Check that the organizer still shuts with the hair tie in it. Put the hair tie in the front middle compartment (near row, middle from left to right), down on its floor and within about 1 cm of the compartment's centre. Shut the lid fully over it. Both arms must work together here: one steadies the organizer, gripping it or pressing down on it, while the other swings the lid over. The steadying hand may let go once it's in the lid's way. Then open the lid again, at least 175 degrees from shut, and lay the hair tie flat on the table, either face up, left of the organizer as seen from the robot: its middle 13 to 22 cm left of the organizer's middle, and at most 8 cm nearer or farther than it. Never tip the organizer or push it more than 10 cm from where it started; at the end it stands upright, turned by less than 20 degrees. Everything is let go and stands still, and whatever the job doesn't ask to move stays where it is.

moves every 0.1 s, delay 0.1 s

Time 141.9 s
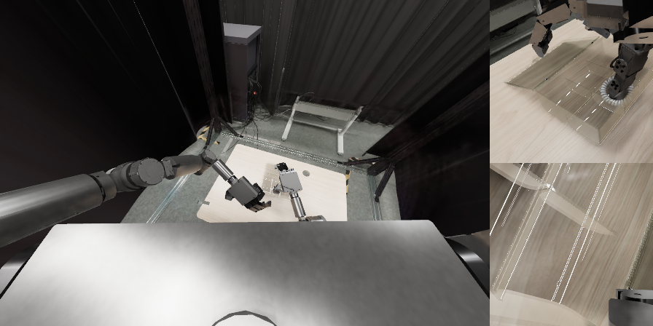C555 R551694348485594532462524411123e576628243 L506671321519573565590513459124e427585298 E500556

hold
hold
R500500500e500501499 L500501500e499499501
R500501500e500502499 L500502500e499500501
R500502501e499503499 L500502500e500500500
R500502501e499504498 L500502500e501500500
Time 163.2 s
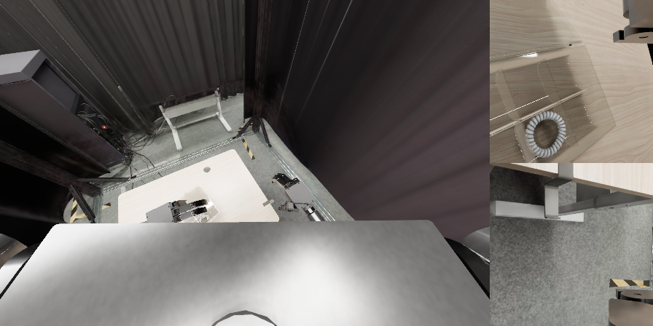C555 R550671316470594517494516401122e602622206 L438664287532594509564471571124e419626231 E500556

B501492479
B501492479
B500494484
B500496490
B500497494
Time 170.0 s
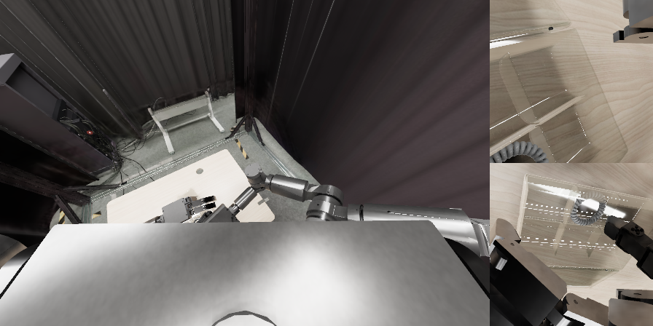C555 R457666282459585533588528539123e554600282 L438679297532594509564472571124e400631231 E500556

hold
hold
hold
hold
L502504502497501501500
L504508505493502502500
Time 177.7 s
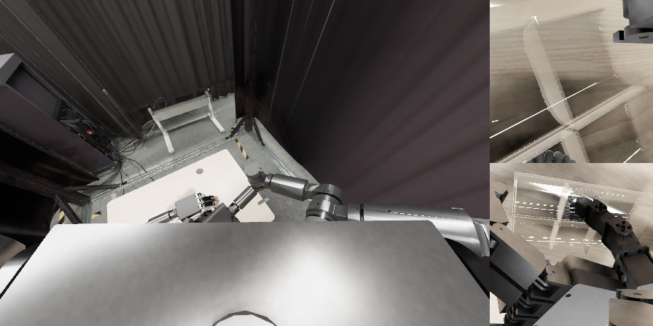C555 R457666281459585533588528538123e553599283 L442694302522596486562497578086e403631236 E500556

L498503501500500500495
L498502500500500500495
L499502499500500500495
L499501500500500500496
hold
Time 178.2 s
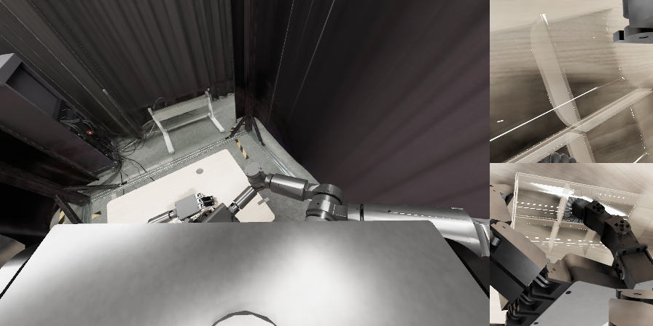C555 R457666281459585533588528538123e553599283 L441695302522597486562497578073e402631237 E500556

hold
hold
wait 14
L501500500499500501500
L500500500498500502500
L500500499498500502500
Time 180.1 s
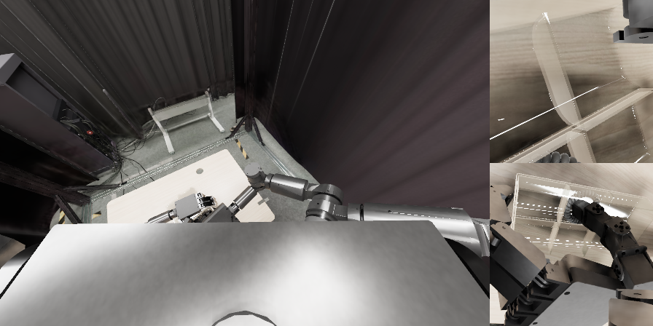C555 R457666281459585533588528538123e553599283 L441695302521597485562498578071e402631236 E500556

L501500499498500502500
L500500500497500502500
L500499500497500503500
L500499500498500503500
L500499500498500502500
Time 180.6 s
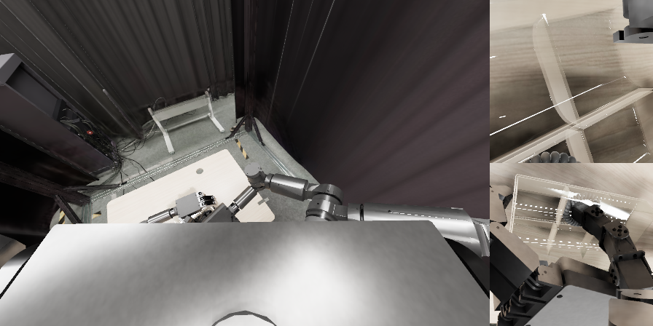C555 R457666281459585533588528538123e553599283 L441694302518597482562503578071e403631235 E500556

hold
hold
hold
hold
hold
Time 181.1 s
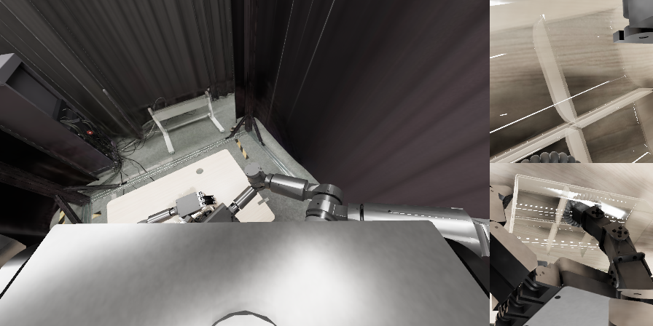C555 R457666281459585533588528538123e553599283 L441694302517597481562505578071e404631234 E500556

hold
hold
L500500500499500501500
L500500500498500502500
hold
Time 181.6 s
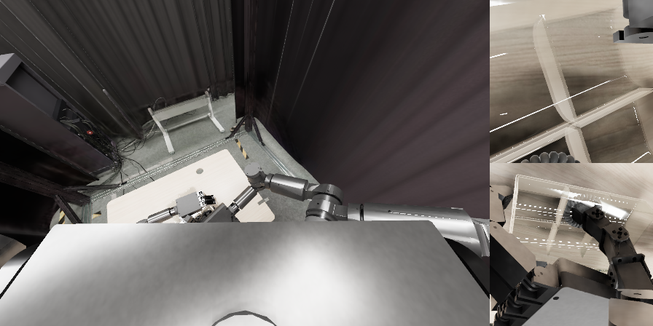C555 R457666281459585533588528538123e553599283 L441694302515597479562507578071e404631234 E500556

L500500500499500502500
L500499501498500503500
L500499501497500503500
L500499500497500502500
L500499500498500502500
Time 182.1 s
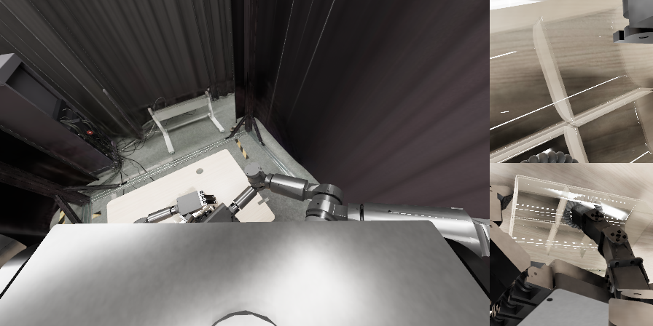C555 R457666281459585533588528538123e553599283 L441694303513596476562511578071e405630233 E500556

hold
hold
hold
hold
hold
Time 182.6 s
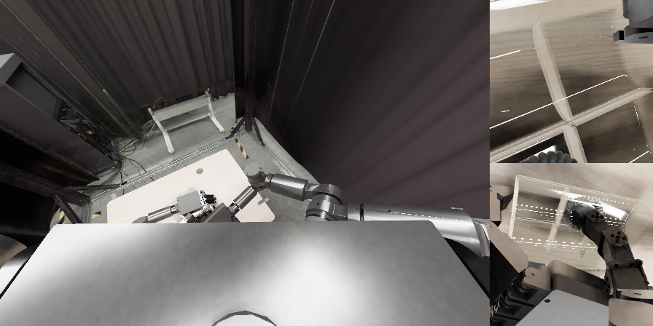C555 R457666281459585533588528538123e553599283 L441693303511596475562513578071e406630233 E500556

hold
hold
hold
L500501500501500499495
L500502500502500499495
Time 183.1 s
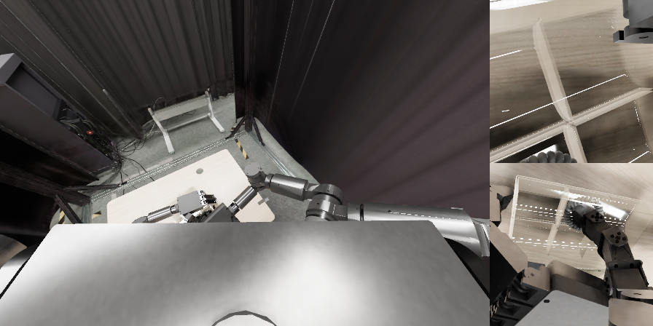C555 R457666281459585533588528538123e553599283 L441693303511596476562512578067e405630233 E500556

L500501500502500498496
L500501500502500497500
L500502500502500498500
L499502500502500498500
L499502500503500498500
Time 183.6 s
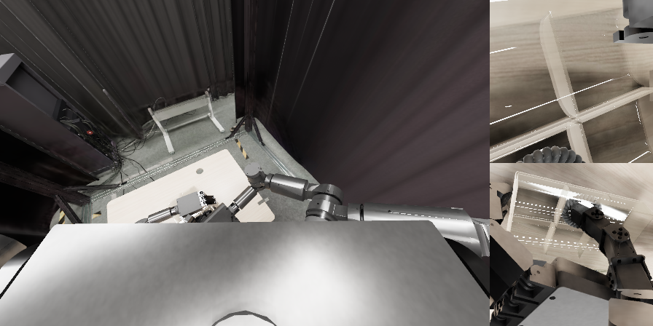C555 R457666281459585533588528538123e553599283 L441694302515596478562508578064e405631233 E500556

L500502500503500498500
L500502500503500498500
L500502501503500498500
L499502501503500498500
L499502501503500498500
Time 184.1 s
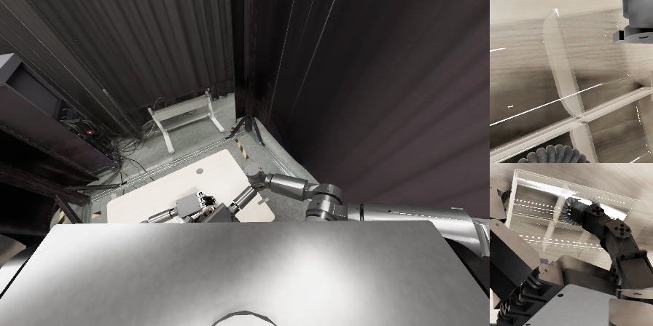C555 R457666281459585533588528538123e553599283 L442694302519596482563502578064e403631235 E500556

L499502501503500498500
L499502501503500498500
hold
hold
hold
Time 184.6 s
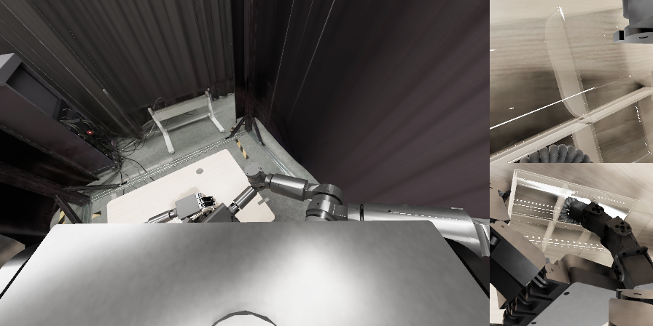C555 R457666281459585533588528538123e553599283 L442695301522596484563499578063e402631237 E500556

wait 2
L500502501502499499500
L500503501502499498500
L499502501502500498500
L499502501
L499502500502499499500
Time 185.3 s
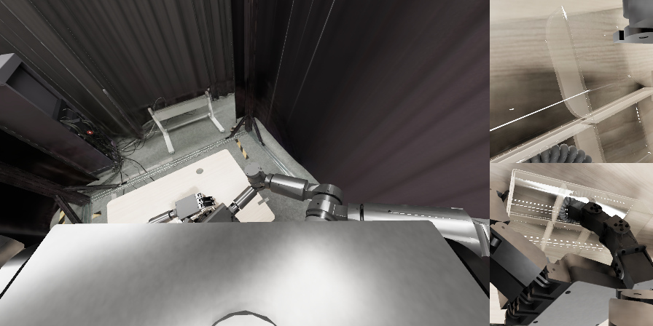C555 R457666281459585533588528538123e553599283 L442695302525596486563495578063e401631239 E500556

L499502501503499499505
L499502501502500499505
L499502501501500499505
L499502501501499500505
L499501501501499500505
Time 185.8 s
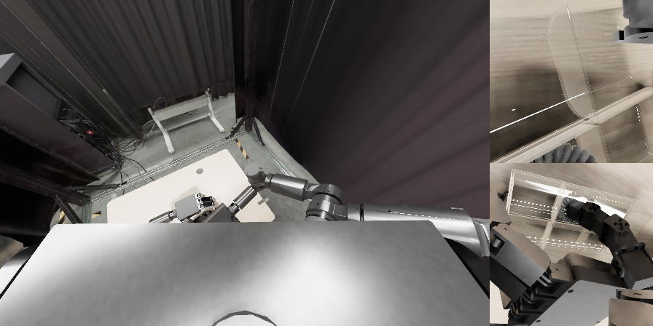C555 R457666281459585533588528538123e553599283 L442695302526596488563493578061e400631240 E500556

hold
hold
L500500500500500502500
L500499500498500504500
L499499500497500505500
L500499500497500505500
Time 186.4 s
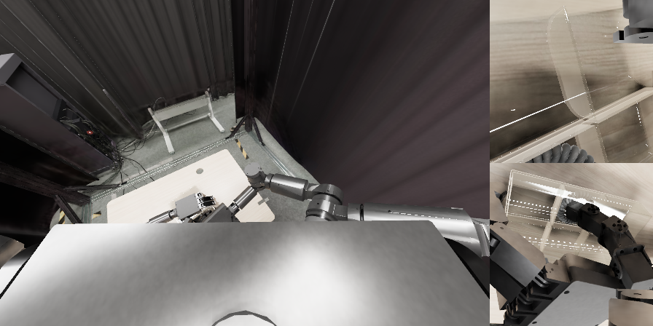C555 R457666281459585533588528538123e553599283 L442695302522596485563498578061e402631238 E500556

L500499500497500504500
L500498500496500504500
L500499500498500503500
hold
hold
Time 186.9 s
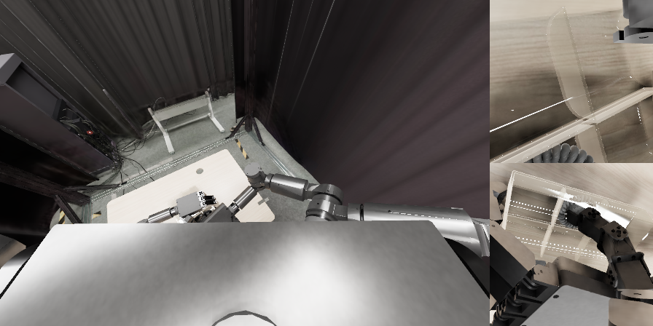C555 R457666281459585533588528538123e553599283 L441694302516597481563505577061e404631235 E500556

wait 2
L500500500500499500505
L500500500500500500505
L500500500500500500506
L500500501500500500506
L500500500500500500505
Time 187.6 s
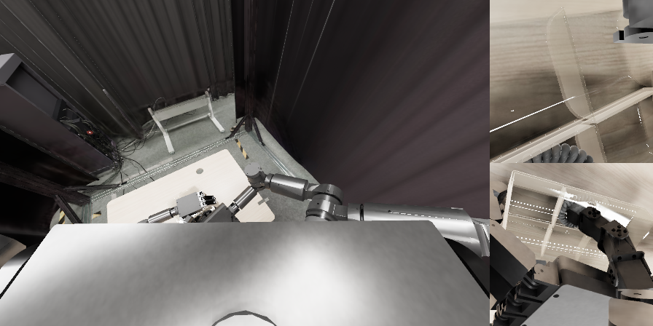C555 R457666281459585533588528538123e553599283 L441694302516597481563505578063e404631234 E500556

hold
hold
L500500500499500501505
L500500500499500501506
hold
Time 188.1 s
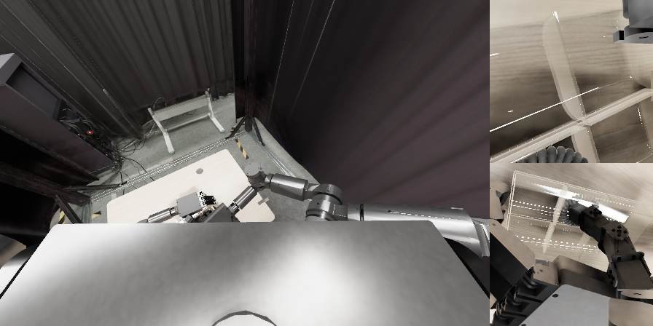C555 R457666281459585533588528538123e553599283 L441694302516597480563506578065e404631234 E500556

hold
hold
hold
hold
hold
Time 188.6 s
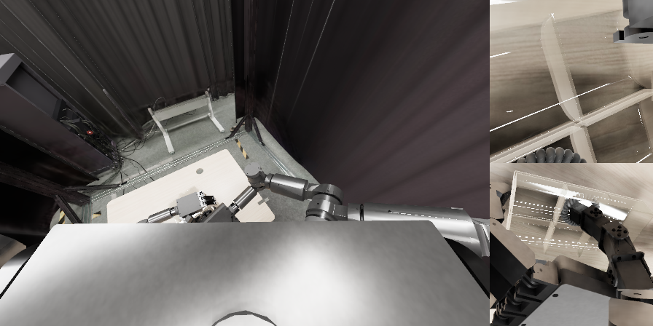C555 R457666281459585533588528538123e553599283 L441694302516597480563506578065e404631234 E500556

hold
L500499501501500499510
L501498502502500498510
L502497503503501497509
L502497503503501497507
L500497502505501495506
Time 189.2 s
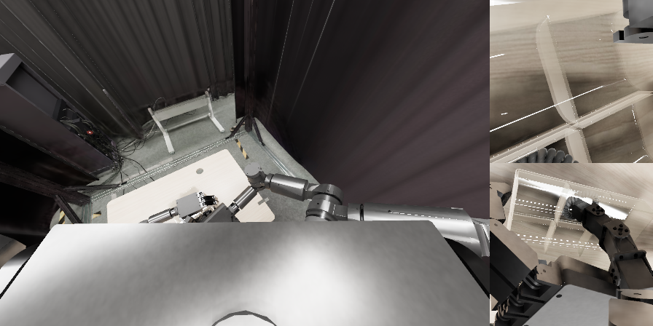C555 R457666281459585533588528538123e553599283 L442694303519597483563501577077e403631236 E500556

L500498500507501492500
L499498500506501492500
L499499500506501493500
L499501499504501497495
L499502499500500499495
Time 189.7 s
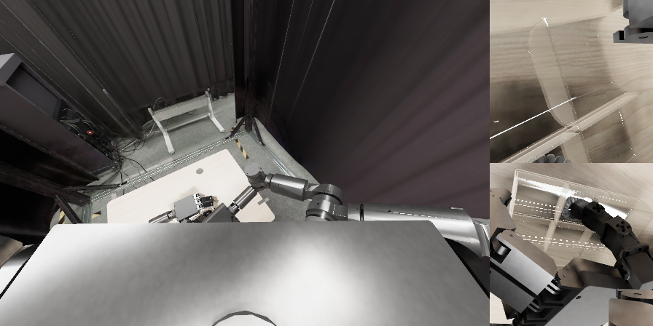C555 R457666281459585533588528538123e553599283 L442693302530595493564486576078e398631242 E500556

L499503499500500500495
L499503499500500500495
L499502499
hold
hold
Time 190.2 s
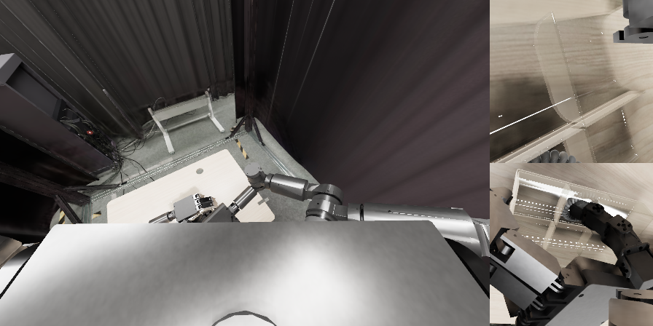C555 R457666281459585533588528538123e553599282 L442694302531595493564485576070e398631243 E500556

hold
L500500500499500502500
L500499500498500503500
L500499501498500503500
L500499499498500503500
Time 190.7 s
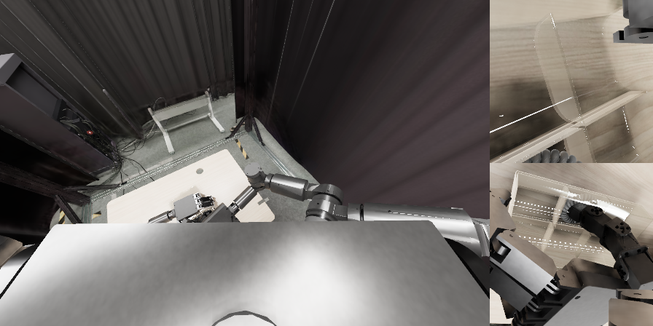C555 R457666281459585533588528538123e553599283 L442693302527596491564489576070e399631241 E500556

L500499499498500503500
L500499499497500503500
L500499500497500503500
L500499500497500503500
L500499499497500503500
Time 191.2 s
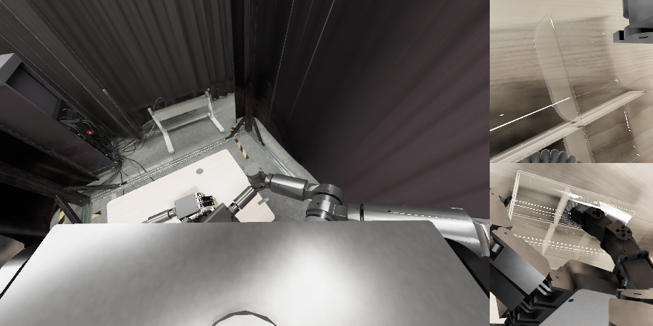C555 R457666281459585533588528538123e553599283 L441693302522597487565496576069e401631238 E500556

L500499499498500503500
hold
hold
hold
hold
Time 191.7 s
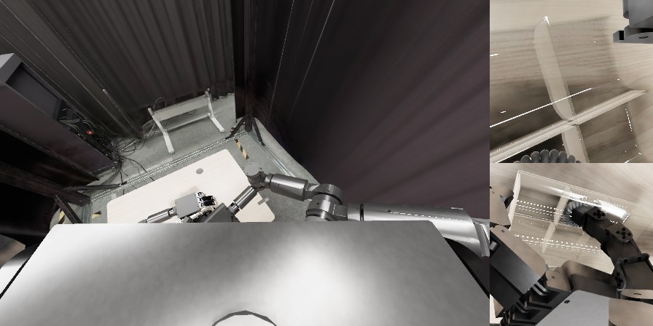C555 R457666281459585533588528538123e553599283 L441693302520597485565498576069e402631236 E500556

hold
hold
hold
L500500500499500501500
L500499500498500502500
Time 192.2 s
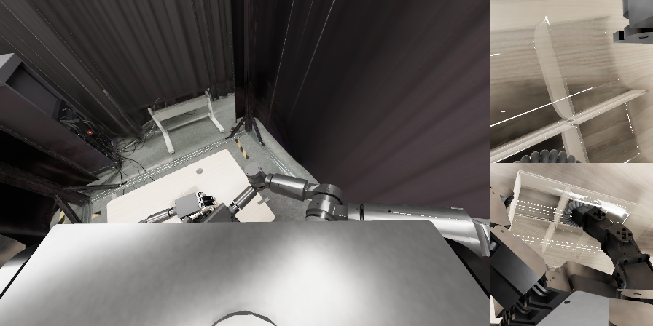C555 R457666281459585533588528538123e553599283 L441692302519597484565499576069e402631236 E500556

L500499500498500502500
L500499500498500503500
L500499500497500503500
L500499500497500503500
hold
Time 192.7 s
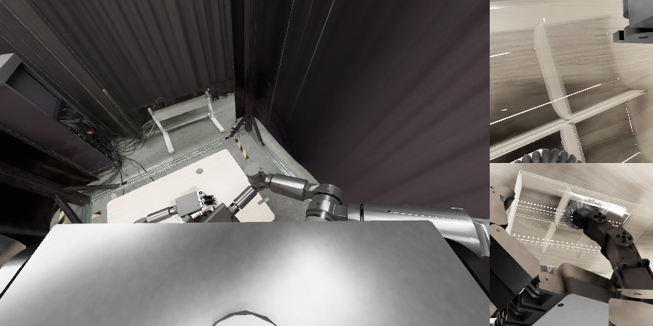C555 R457666281459585533588528538123e553599283 L441692302515597480565505576069e403631234 E500556

hold
hold
hold
L500499501501500500500
L501498501502500499500
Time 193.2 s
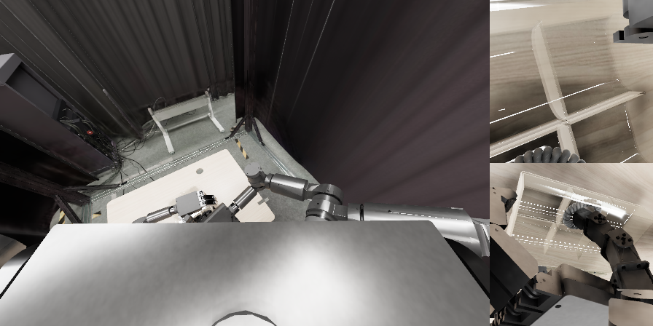C555 R457666281459585533588528538123e553599283 L441692302514597480565506576069e403631234 E500556

L501498501502500498500
L501497501
L501497501503500498500
L501497501504500497500
L500497501504500496500
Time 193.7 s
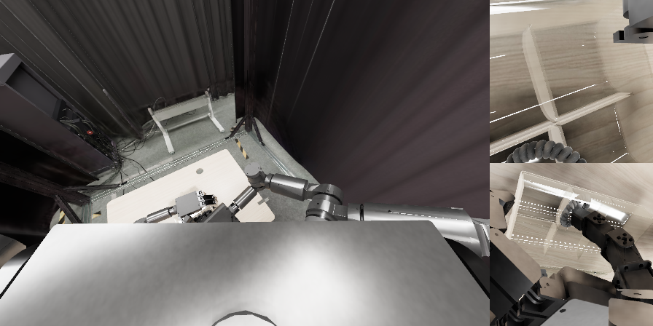C555 R457666281459585533588528538123e553599283 L442690302518597485565500576069e403631234 E500556

L500497501505500497500
L500496501504500497500
L500497500504500496500
L500497500504500496500
L500497501504500497500
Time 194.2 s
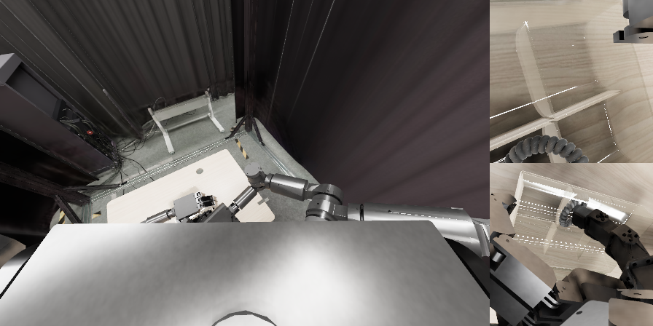C555 R457666281459585533588528538123e553599283 L442689302525597492565489575069e402631235 E500556

hold
hold
hold
hold
L499500498503502499500
L499501496506504498500
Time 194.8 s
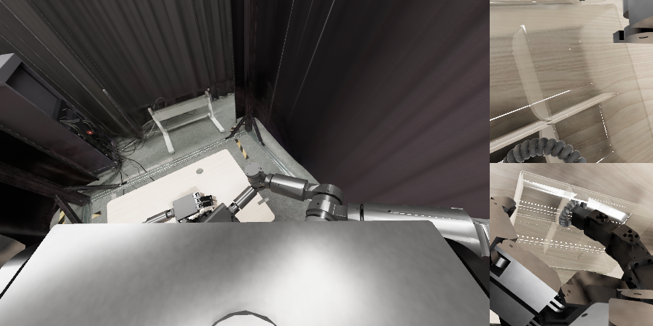C555 R457666281459585533588528538123e553599283 L442688302526596496565485574069e400631237 E500556

L499501496506504497495
L499501497507505497495
L498502497505504498492
L498503498502503499492
L499504498503503499495
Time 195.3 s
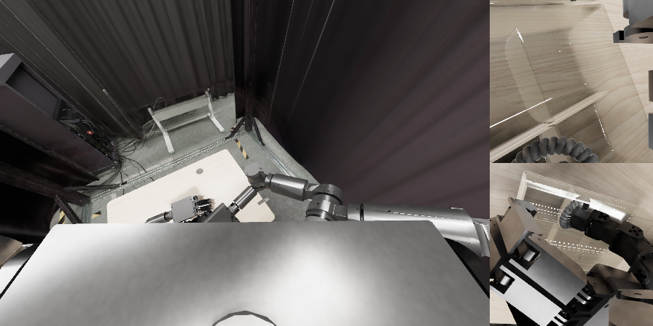C555 R457666281459585533588528538123e553599283 L441689300530595504570475567051e395630244 E500556

L499503498503503499492
L499503498502503499495
L499504498502503499495
L499503499
hold
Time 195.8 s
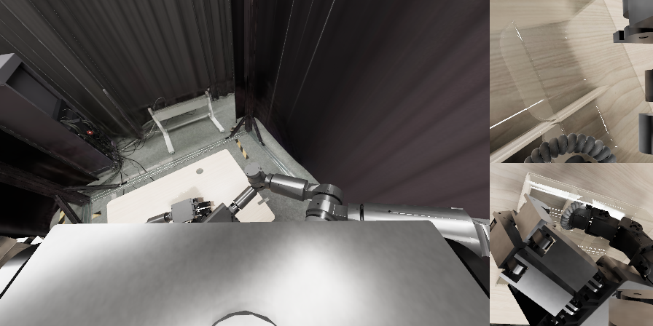C555 R457666281459585533588528538123e553599283 L441690300533594506572471562035e392630249 E500556

hold
hold
L501499501499500502506
L501498502498500503506
L502499501498499502511
L503498502498500502509
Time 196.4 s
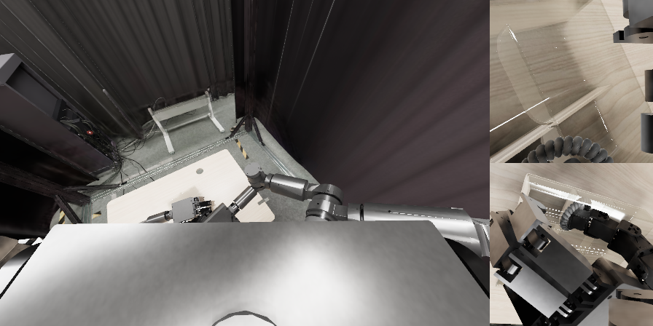C555 R457666281459585533588528538123e553599283 L441690300530595503573475563042e393630247 E500556

L502498502498500502511
L502498501498500502509
L502498501499500501508
L501499501500500500506
L500499501502500498500
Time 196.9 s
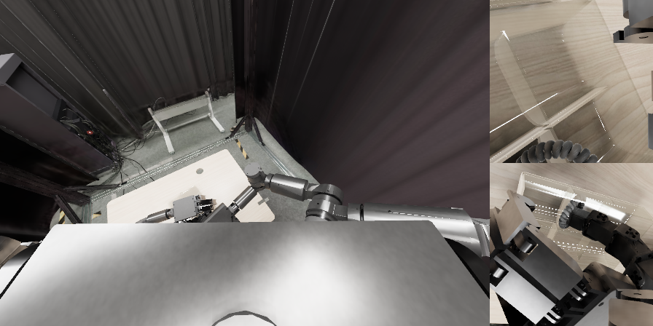C555 R457666281459585533588528538123e553599283 L442689301527596501574478564055e394630245 E500556

L500498500504500496500
L500498499504500496500
L500498499504500496500
L499499500503500496500
L499499500502500497500
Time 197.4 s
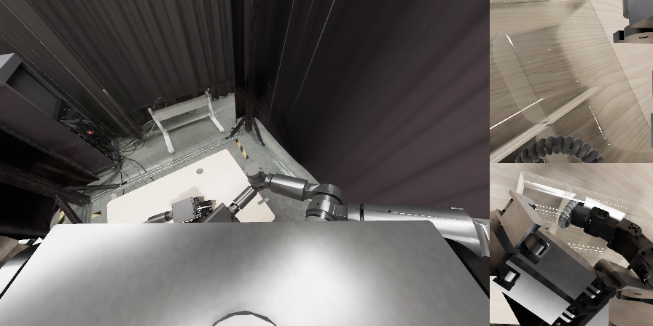C555 R457666281459585533588528538123e553599283 L442689300534594508572469562056e393630248 E500556

hold
hold
hold
hold
L499501499
L499502499
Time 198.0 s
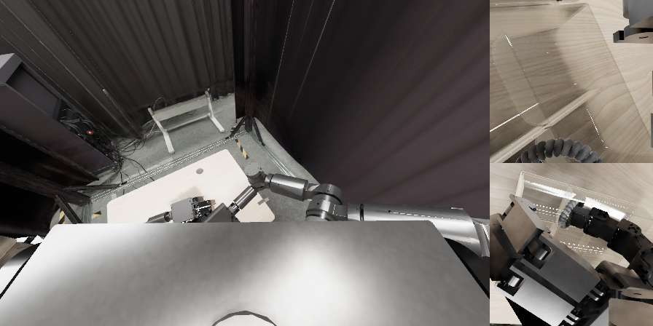C555 R457666281459585533588528538123e553599283 L442688300535593509571467562056e392629250 E500556

L499503499500500500495
L499503499500500501495
L499502499500500501492
L499503499500500500493
L499503500500500500496
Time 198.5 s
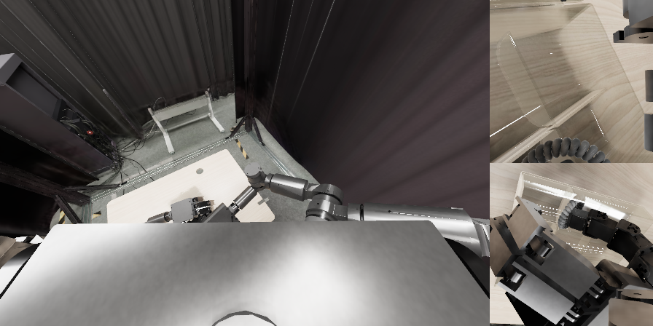C555 R457666281459585533588528538123e553599283 L442689300534593510571467562043e391629252 E500556

L499503500
L499503499
L499503499
L499504499500500500495
L499504499500500501495
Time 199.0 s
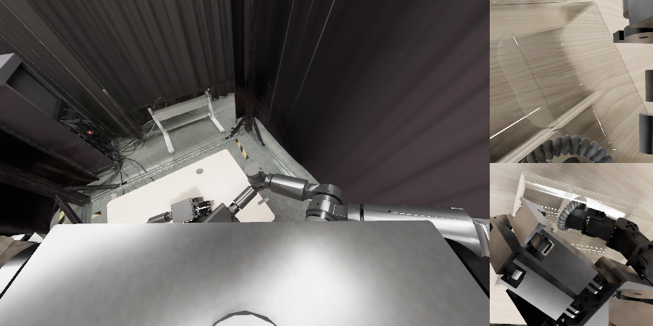C555 R457666281459585533588528538123e553599282 L441690301535593511571466561032e390628254 E500556

L499503499499500501495e497500500
L499502499500500500494
hold
hold
hold
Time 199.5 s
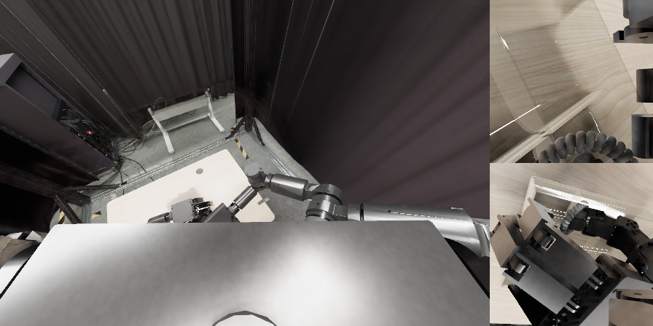C555 R457666281459585533588528538123e553599283 L441691300534594510572467562025e389628256 E500556

hold
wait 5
L501499501
L502497502
L503497502
L502497501
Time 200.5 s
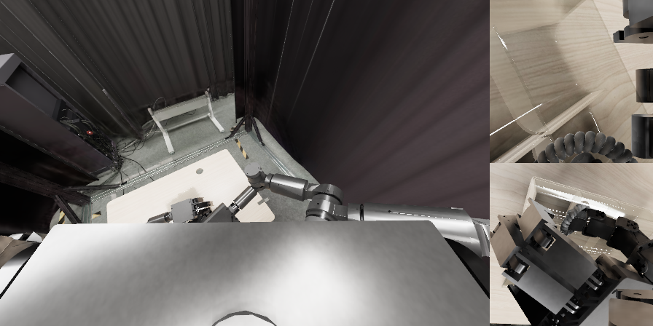C555 R457666281459585533588528538123e553599283 L441691300533594509572468562025e389628253 E500556

L502497501500499500495
L502497501500499500495
L501498500500500500496
hold
hold
